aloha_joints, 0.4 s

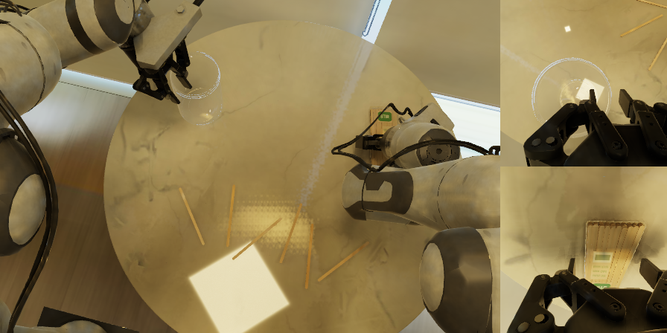R joints 9 32 1 -132 3 189 -6, 597 -200 10, 39 9 -92, -21 98 0, 87. L joints 5 18 -3 -116 -29 120 -52, 542 242 150, -17 -43 -89, -94 33 1, 37. Camera 116 -9 1099, 31 8 -95, 24 -97 0
[0.088, 0.307, -0.044, -2.033, -0.500, 2.093, -0.908, 0.43, 0.159, 0.562, 0.025, -2.312, 0.045, 3.293, -0.105, 0.99]

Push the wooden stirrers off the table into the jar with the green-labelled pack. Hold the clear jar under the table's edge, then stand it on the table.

[0.074, 0.293, -0.035, -2.058, -0.503, 2.117, -0.888, 0.43, 0.148, 0.558, 0.031, -2.314, 0.042, 3.291, -0.120, 1.00]
